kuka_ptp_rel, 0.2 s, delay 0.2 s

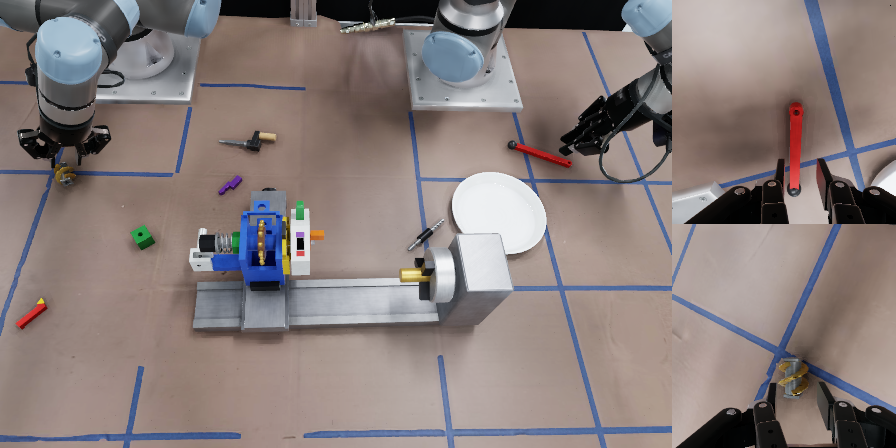R joints 76 -95 144 -143 -115 143, 329 -431 65, -7 -42 -90, -40 84 -36, 39. L joints -29 -89 -133 -71 86 -8, 266 537 61, -13 -36 -92, 93 -36 1, 29. Camera 869 17 792, -49 6 -87, 2 100 5

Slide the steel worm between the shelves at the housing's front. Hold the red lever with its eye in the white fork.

R: GRIP(39.4)
L: PTP_REL {A1 0.02, A2 -0.13, A3 -0.18, A4 0.32, A5 0.03, A6 0.02}
L: GRIP(28.2)
